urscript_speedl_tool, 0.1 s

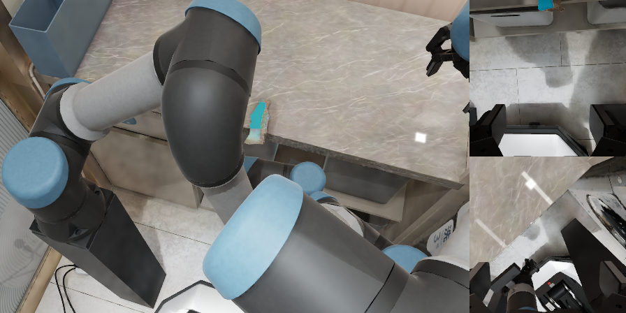R 377 632 456, 0 100 -2, 50 -2 -86, 85. L 147 1125 423, -3 99 16, 94 8 -34, 66. Camera 947, 0 89 46, 100 0 0

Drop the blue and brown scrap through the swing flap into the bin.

speedl(in_tool([0.000, 0.000, 0.000, 0.00, 0.00, 0.00]), a=5) # right
rq_move(0) # right
speedl(in_tool([0.007, 0.008, 0.061, -0.03, 0.05, 0.01]), a=5) # left
rq_move(57) # left
